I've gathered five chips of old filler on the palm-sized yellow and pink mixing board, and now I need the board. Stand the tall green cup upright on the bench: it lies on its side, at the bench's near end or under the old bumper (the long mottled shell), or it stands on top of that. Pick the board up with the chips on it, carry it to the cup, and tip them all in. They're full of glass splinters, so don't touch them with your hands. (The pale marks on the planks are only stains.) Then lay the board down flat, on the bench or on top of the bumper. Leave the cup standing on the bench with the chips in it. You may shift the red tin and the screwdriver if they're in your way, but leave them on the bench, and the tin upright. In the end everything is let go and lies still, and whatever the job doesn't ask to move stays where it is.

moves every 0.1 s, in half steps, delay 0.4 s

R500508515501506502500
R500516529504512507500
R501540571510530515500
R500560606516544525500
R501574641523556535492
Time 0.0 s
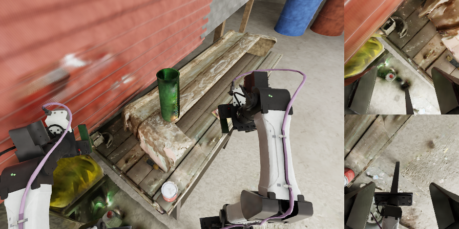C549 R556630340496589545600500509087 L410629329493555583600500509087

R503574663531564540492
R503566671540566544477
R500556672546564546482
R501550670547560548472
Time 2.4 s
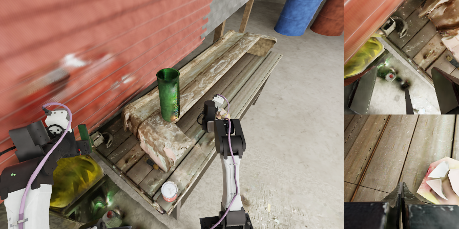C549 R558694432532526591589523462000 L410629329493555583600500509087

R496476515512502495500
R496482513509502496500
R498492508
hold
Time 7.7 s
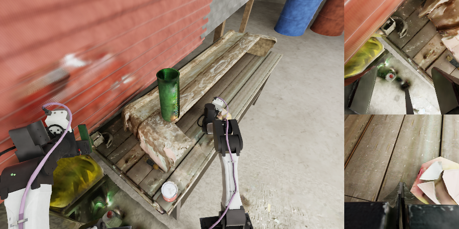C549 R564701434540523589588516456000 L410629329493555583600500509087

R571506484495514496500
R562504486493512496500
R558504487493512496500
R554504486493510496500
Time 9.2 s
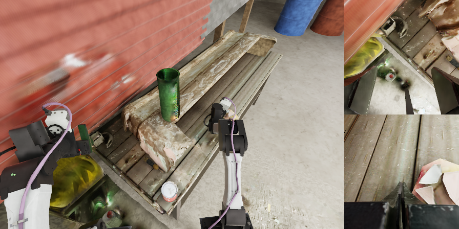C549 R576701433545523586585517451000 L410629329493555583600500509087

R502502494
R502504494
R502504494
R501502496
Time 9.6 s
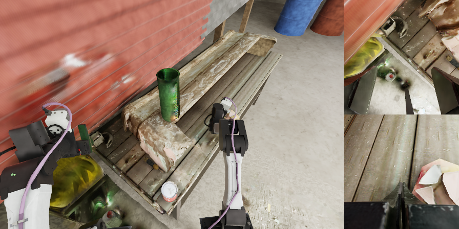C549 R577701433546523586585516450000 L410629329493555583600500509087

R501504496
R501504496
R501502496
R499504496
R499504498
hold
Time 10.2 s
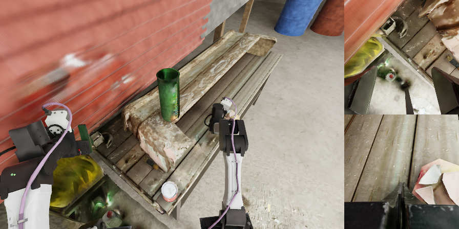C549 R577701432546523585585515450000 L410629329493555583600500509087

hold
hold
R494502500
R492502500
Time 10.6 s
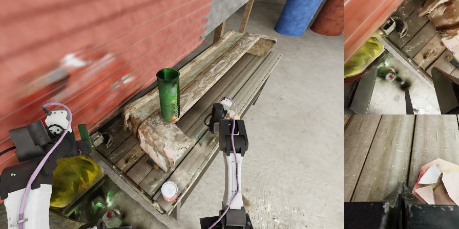C549 R577701432547524585585514449000 L410629329493555583600500509087

R483496502500496500500
R474492505
R466462509508494500500
R461432514515492500500
R446392508513468512500
R434352500513446522500
R408316481511424528500
R396280471519414530500
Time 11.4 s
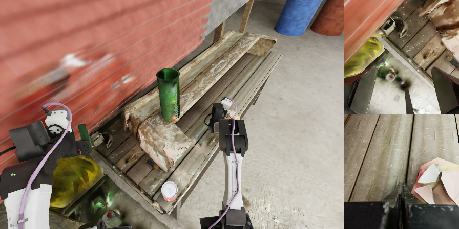C549 R578701431548525584584513448000 L410629329493555583600500509087

R379268456522410525516
R364276444524408517516
R357298432526406511529
R358314421526406509517
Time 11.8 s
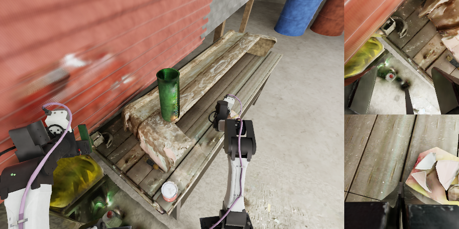C549 R575695423532542585590513459000 L410629329493555583600500509087

R363318417531410508525
R366312413537412510515
R365308411542412512524
R365306409546414513515
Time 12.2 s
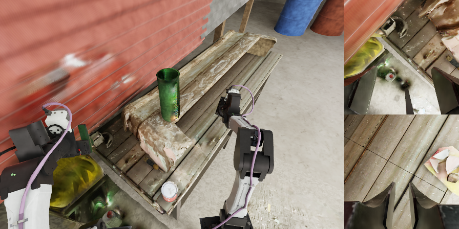C549 R563673409498548588597521491027 L410629329493555583600500509087

R364308407551416512524
R363310402553418512516
R359308403558422510520
R354304404560426508510
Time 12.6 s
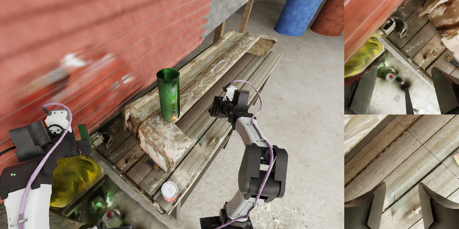C549 R549656393467546582594527523057 L410629329493555583600500509087

R342298411563432505506
R340292417566442502500
R354306443563466497500
R372326467558490493500
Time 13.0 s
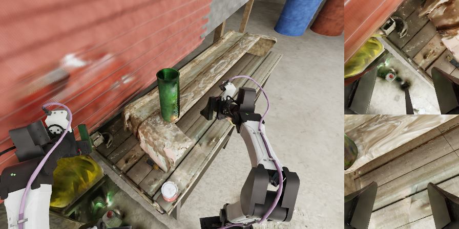C549 R536641378443538573582529550083 L410629329493555583600500509087

R415358493549506495500
R449382511542514497500
R475390516540510505500
R480390513541504509500
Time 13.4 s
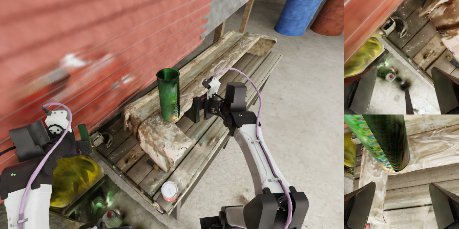C549 R515626366429532563570520569086 L410629329493555583600500509087

R471386509542494514500
R465382505543490516500
R462380504543486516500
R460380501543486518500
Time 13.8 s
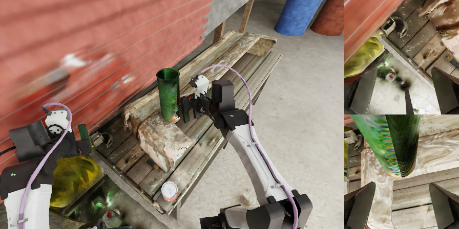C549 R510624366438538568576511564086 L410629329493555583600500509087

R464384504541486517500
R473400507537490516500
R479414509536492514500
R484430512530494512500
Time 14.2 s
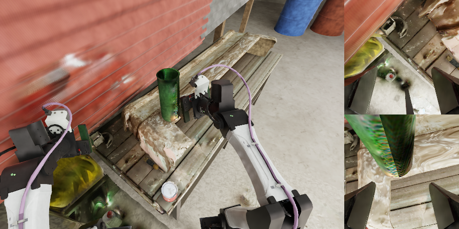C549 R510623366439538570578510562086 L410629329493555583600500509087

R490444514525496509500
R493458517521498508500
R496468515517500505500
R498476514513502504500
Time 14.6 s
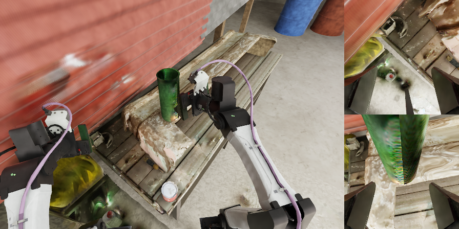C549 R507616365435530570575507566086 L410629329493555583600500509087

R501486511508502502500
R500496506
R501502504
R501506502
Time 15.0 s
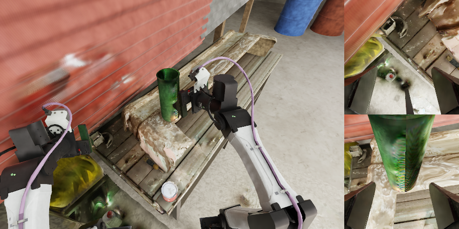C549 R506611366433523571573505568086 L410629329493555583600500509087

R501508502
R501508502
R502508501
R502508501
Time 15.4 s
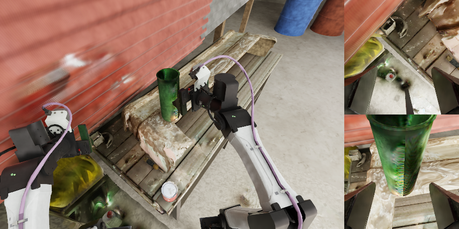C549 R506609367433520571573503568086 L410629329493555583600500509087

R502508501
R502508501
R502508501
R496508505
R491510510
R477512525
R464514540
R458512553
R459504557501504502500
R471492546505504504500
R479486538507504504500
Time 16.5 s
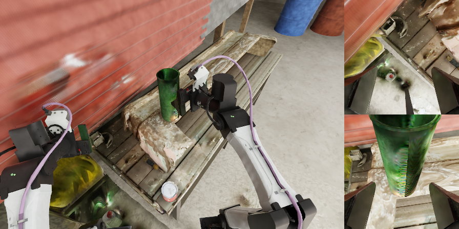C549 R503610367432521571573504569086 L410629329493555583600500509087

R485484533507504504500
R483486533508504502500
R483490531506502502500
R483492531
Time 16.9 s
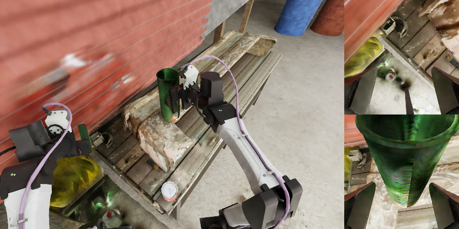C549 R497614373432523570572505569086 L410629329493555583600500509087

R486492527
R487492523
R491492518
R494492515
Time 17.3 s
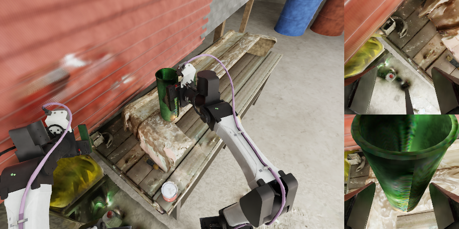C549 R495613376433522571573505568086 L410629329493555583600500509087

R494492515
R494492515
R494492515
R495494511
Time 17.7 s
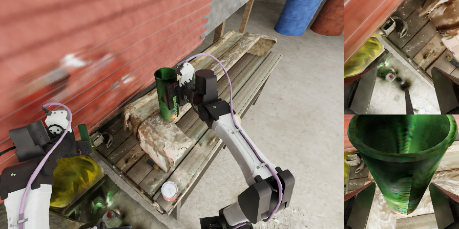C549 R494613377433521571573505568086 L410629329493555583600500509087

R498496506
R499496504
R499496502
hold
hold
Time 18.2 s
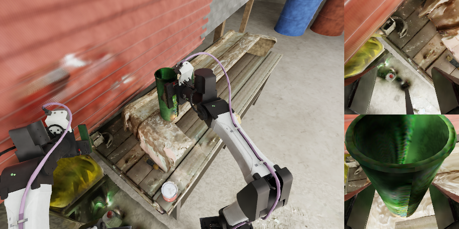C549 R494613379433521571573504568086 L410629329493555583600500509087

hold
R502498501500500500492
R502498501500500500492
R500498500500500500492
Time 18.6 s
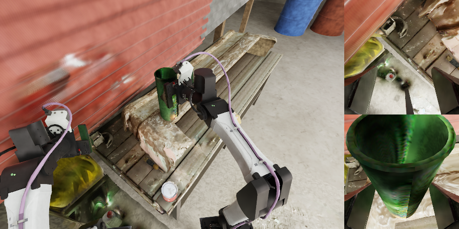C549 R493613379433520571573504568086 L410629329493555583600500509087

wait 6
R501494498
R501488498
R504470499500504500490
R507458498500508500490
R540454490500524500490
R573458483501540498490
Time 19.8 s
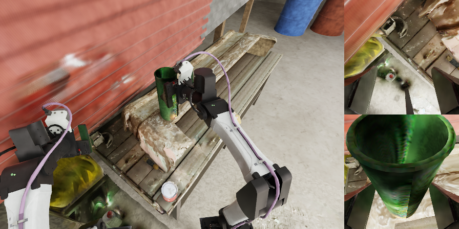C549 R493612379433520571573504568086 L410629329493555583600500509087

R606476475499552498490
R628472463501556498490
R641478456504556499490
R648498460502556499490
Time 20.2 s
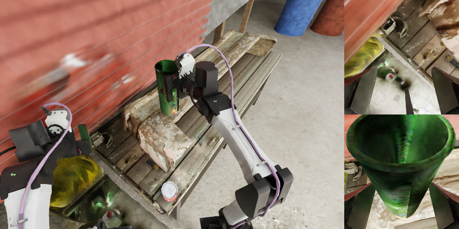C549 R495605380437518576577503563086 L410629329493555583600500509087

R641534470499552498490
R631560478497548497490
R613582490499538498490
R598580500506528502490
